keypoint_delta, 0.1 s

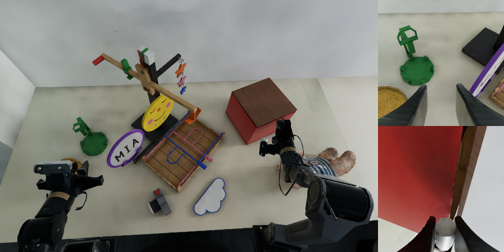R 362 732 410, 10 30 95, -15 -94 31, 16. L -308 625 208, -7 56 82, 100 1 7, 24. Camera 895, 2 88 48, 100 -2 0

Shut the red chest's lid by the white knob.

R500509501499486505504516495 L500500500496500500505500500
